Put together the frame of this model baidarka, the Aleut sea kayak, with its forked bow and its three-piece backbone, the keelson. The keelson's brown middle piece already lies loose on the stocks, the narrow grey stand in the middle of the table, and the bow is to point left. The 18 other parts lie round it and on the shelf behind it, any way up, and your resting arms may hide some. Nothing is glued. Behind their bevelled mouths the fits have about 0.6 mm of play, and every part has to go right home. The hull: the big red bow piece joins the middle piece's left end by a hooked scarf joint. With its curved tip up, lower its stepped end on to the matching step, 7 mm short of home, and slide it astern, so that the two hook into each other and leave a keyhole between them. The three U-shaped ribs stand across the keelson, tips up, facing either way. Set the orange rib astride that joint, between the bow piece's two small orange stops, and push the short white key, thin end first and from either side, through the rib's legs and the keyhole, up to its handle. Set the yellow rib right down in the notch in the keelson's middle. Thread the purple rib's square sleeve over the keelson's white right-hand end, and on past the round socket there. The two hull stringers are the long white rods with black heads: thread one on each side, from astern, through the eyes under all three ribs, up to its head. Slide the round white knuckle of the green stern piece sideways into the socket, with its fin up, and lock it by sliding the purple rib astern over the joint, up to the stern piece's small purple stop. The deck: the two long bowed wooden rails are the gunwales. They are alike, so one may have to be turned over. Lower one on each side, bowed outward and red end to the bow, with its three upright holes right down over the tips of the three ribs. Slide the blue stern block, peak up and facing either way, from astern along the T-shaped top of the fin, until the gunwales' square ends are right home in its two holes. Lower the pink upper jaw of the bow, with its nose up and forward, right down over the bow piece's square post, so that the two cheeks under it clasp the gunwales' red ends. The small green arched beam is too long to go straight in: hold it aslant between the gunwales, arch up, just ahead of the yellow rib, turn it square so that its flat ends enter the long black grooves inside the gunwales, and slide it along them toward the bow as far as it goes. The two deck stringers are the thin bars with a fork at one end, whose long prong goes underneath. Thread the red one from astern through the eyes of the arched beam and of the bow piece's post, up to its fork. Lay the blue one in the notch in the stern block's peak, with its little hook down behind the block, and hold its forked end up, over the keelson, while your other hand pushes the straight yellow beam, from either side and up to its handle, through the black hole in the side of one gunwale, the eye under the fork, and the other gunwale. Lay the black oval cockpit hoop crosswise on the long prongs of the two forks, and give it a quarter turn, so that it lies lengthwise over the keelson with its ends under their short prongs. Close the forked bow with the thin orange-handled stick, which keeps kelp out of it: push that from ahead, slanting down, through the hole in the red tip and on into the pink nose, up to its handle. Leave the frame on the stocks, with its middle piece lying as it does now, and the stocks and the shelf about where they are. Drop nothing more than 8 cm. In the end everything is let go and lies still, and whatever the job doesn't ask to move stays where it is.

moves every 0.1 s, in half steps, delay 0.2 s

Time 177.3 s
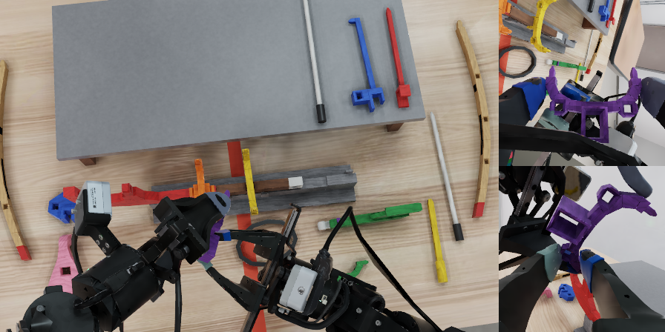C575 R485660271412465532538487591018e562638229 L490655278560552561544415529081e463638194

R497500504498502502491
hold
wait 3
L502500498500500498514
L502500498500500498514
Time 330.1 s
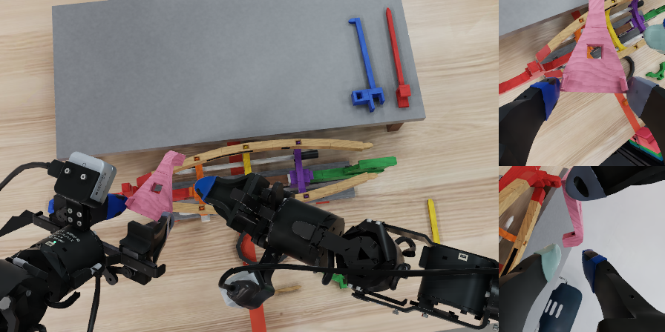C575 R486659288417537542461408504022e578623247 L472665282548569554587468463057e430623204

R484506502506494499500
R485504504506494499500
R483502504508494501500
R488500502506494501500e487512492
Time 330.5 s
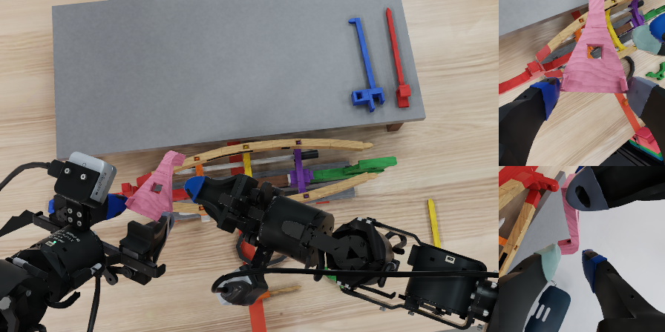C575 R483660288416535541461408497022e576626246 L472665282548569554587468463057e430623204

R492500501e491512489
R500500502
hold
hold
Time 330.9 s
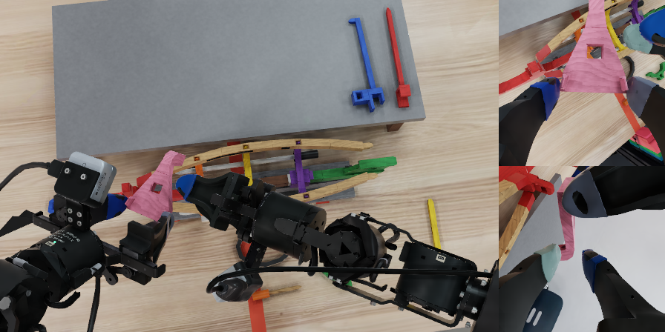C575 R481659289414533540461408493022e574627245 L472665282548569554587468463057e430623204

hold
hold
hold
R489506507
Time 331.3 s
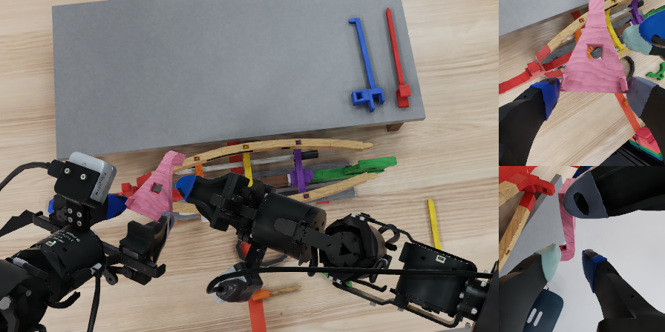C575 R481660289414533539461408493022e573628245 L472665282548569554587468463057e430623204

R479508509502500500500
R474506511
R482502512
R487502510
R485502506
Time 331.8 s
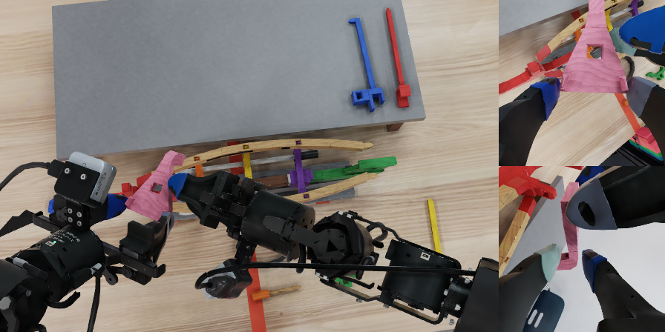C575 R478662290415533540461408493022e570629246 L472665282548569554587468463057e430623204

R483500506
R483500506
R483500508
R487498504
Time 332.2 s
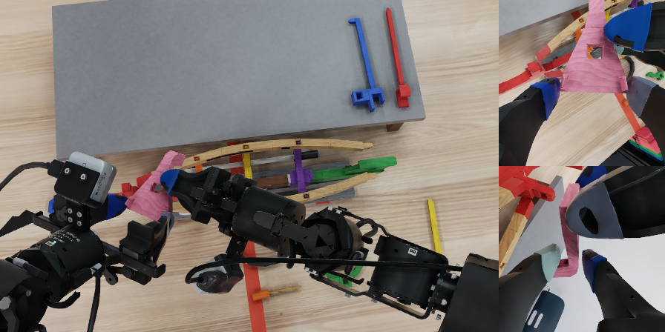C575 R476663291415533540461408493022e568630247 L472665282548569554587468463057e430623204

R494496503502498502478
R498496502502498502478
R498498502502500500491
R500500502502500498492
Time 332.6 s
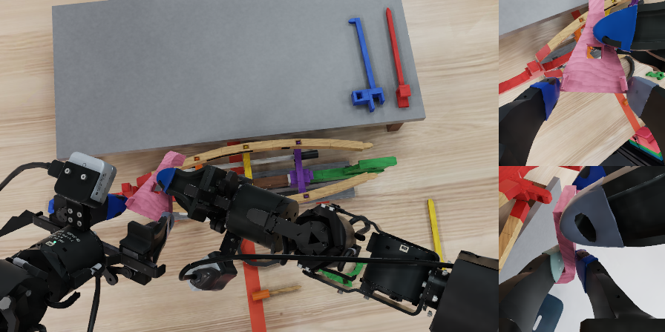C575 R474663292414532540462408493010e566630247 L472665282548569553587468463057e430623204

R500498502502500500492
R500498502502500500492
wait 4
L500500500500502500514
L500500500500500500514
L500500500500500500511
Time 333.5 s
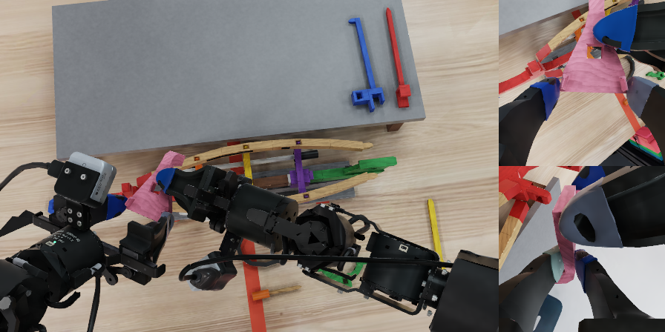C575 R474663292414532540462408492009e566630247 L472665282548569553587468463059e430623204

hold
hold
hold
hold
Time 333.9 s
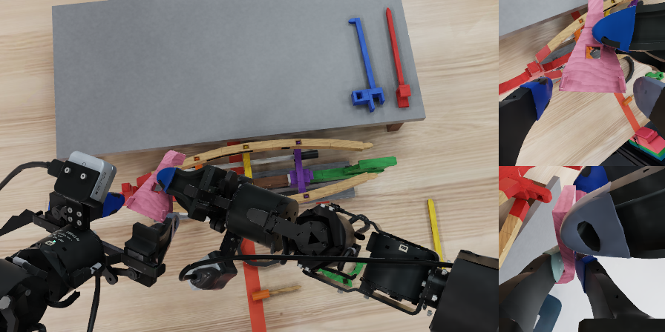C575 R474663292414532540462408492009e567630247 L472665282549569553587468463070e430624204

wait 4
R526490487
R552480475
R541488479
R534496484487500508492 L469486488499496506500
R538496487478502517492 L445466477501494508500
R539504493482504512492 L446472483501494510500
